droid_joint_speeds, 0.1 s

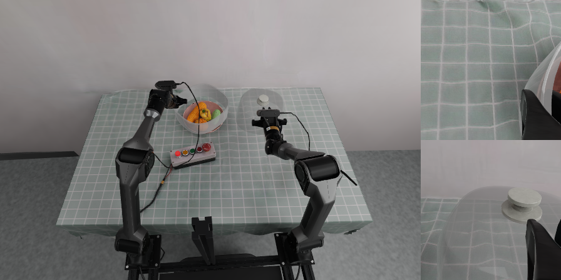R joints 10 107 -55 18 -43 -13, 510 -226 143, 99 -2 -15, -2 -100 1, 17. L joints -13 126 -119 2 47 -9, 576 177 136, 60 -8 -79, -7 -100 5, 10. Camera -107 10 884, 54 1 -84, -2 -100 -2

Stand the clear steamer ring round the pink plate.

[0.00, 0.00, 0.00, 0.00, 0.00, 0.00, 0.82, 0.00, -0.01, 0.10, 0.00, -0.10, 0.00, 1.00]
